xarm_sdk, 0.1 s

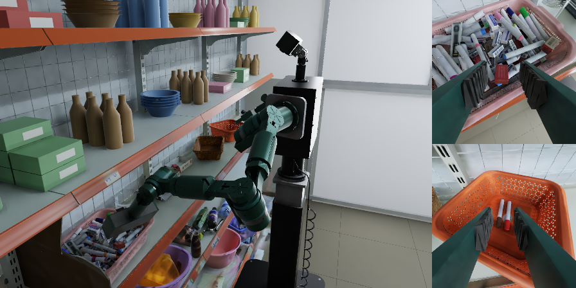R 458 -749 133, 81 -10 -58, -12 -99 -1, 28. L 402 678 140, 60 -28 -75, -42 -91 0, 39. Camera -225 1396 779, 35 -87 -34, -93 -37 0
right.set_servo_cartesian([458.0, -749.4, 133.4, -179.3, -54.7, -7.7])
right.set_gripper_position(297)
left.set_servo_cartesian([401.5, 678.0, 139.7, -179.9, -41.0, -24.9])
left.set_gripper_position(417)

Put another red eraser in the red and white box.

right.set_servo_cartesian([458.0, -749.4, 133.3, -179.4, -54.7, -7.5])
right.set_gripper_position(298)
left.set_servo_cartesian([400.6, 681.8, 139.7, -180.1, -41.0, -24.4])
left.set_gripper_position(421)
